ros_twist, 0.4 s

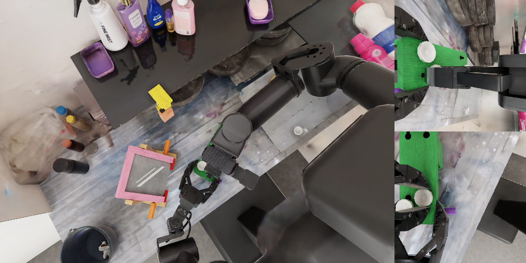R 202 69 87, 0 0 -100, -42 91 0, 36. L 216 84 57, 40 -84 -36, -90 -43 0, 84. Camera 188 155 950, 18 -12 -98, -56 -83 0

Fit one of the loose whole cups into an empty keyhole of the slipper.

right_twist: {linear: {x: -0.008, y: 0.018, z: 0.001}, angular: {x: 0.00, y: 0.00, z: 0.00}}
right_gripper: {position: 0.000}
left_twist: {linear: {x: 0.000, y: 0.000, z: 0.000}, angular: {x: 0.00, y: 0.00, z: 0.00}}
left_gripper: {position: 0.043}
